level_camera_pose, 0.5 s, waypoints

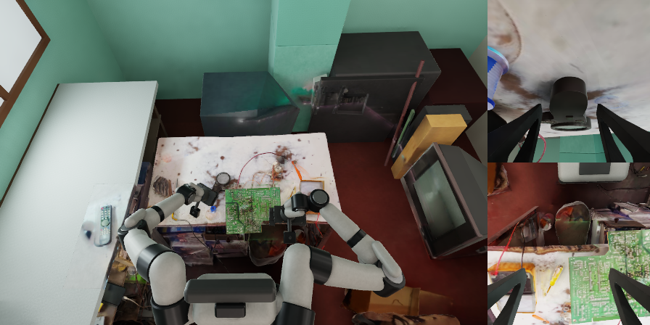R 135 1078 396, -1 100 2, -100 -1 2, 89. L -186 1219 591, 28 86 44, -84 0 54, 59. Camera 1239, -2 85 53, 100 3 0
R534770349499600502400499502089 L453805398528586544416500554059

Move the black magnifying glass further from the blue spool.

L454805398528586544416500554000
